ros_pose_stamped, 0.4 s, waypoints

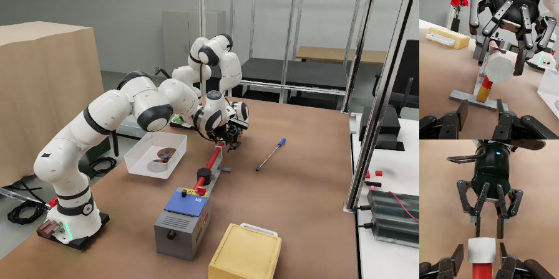R 332 159 126, -4 49 -87, 100 7 -1, 56. L 339 198 69, 0 -99 -16, -95 -5 31, 44. Camera 767 -1175 890, -31 83 -47, 94 35 0
right_pose: {position: {x: 0.3325, y: 0.1586, z: 0.1258}, orientation: {x: -0.660, y: -0.707, z: -0.170, w: 0.189}}
right_gripper: {position: 0.0556}
left_pose: {position: {x: 0.3386, y: 0.1982, z: 0.0685}, orientation: {x: 0.617, y: -0.448, z: 0.379, w: 0.524}}
left_gripper: {position: 0.0445}

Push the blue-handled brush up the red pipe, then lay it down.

right_pose: {position: {x: 0.3337, y: 0.1612, z: 0.1231}, orientation: {x: -0.660, y: -0.706, z: -0.176, w: 0.189}}
right_gripper: {position: 0.0161}
left_pose: {position: {x: 0.3389, y: 0.1980, z: 0.0676}, orientation: {x: 0.618, y: -0.447, z: 0.379, w: 0.523}}
left_gripper: {position: 0.0438}
